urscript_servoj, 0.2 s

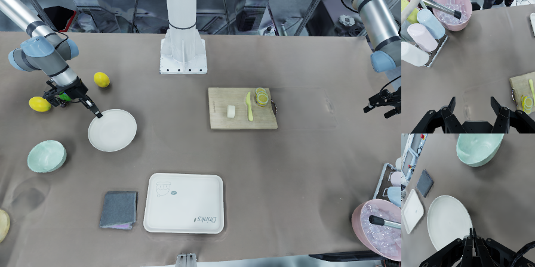R joints 37 -95 106 -38 105 116, 423 -376 79, 31 29 -91, -65 -63 -42, 4. L joints -86 -91 -93 -100 -143 0, 526 736 218, 7 -14 -99, -23 -97 12, 87. Camera 857 2 808, -41 8 -91, 6 100 6
servoj([0.6415, -1.6608, 1.8512, -0.6684, 1.8282, 2.0277]) # right
rq_move(243) # right
servoj([-1.4949, -1.5932, -1.6178, -1.7528, -2.4942, -0.0044]) # left
rq_move(2) # left

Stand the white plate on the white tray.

servoj([0.6882, -1.6626, 1.9355, -0.7575, 1.8689, 2.0050]) # right
rq_move(255) # right
rq_move(0) # left
